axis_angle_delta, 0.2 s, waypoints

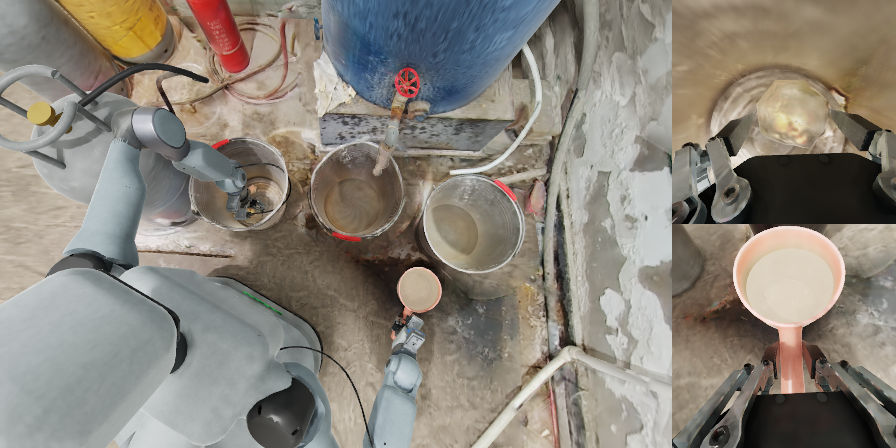R 245 -471 126, 50 1 -87, -1 -100 -1, 31. L 300 269 37, -18 -8 -98, -45 89 1, 101. Camera 225 -186 1325, 16 9 -98, 49 -87 0

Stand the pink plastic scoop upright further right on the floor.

right position: 0.0 0.0 0.0; gripper: 0.0
left position: 0.1 0.0 -0.6; rotation: -0.02 -0.66 0.75 0.4; gripper: 10.1
